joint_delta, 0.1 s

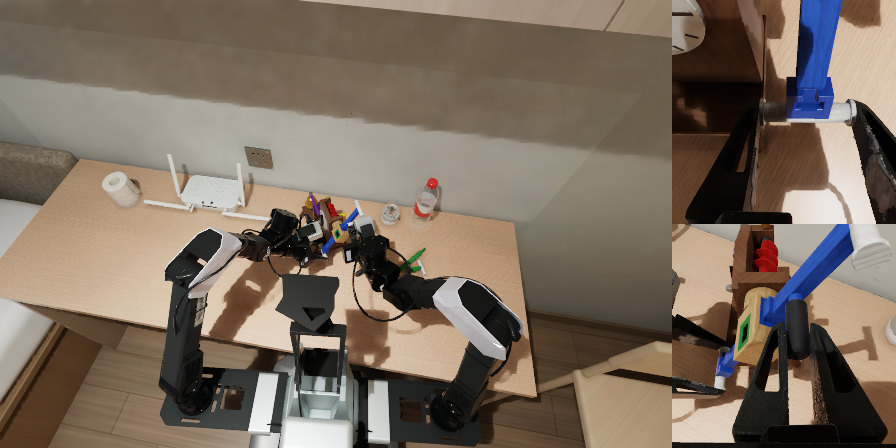R joints 47 98 -50 -33 -25 3, 372 -62 202, 88 34 -34, 36 -93 1, 12. L joints -30 117 -66 -10 -24 30, 378 28 78, 29 -71 -64, -92 -38 1, 49. Camera -130 -29 989, 56 2 -83, 5 -100 2

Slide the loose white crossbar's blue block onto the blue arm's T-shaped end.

R505500491514499501488 L500500498503500500457
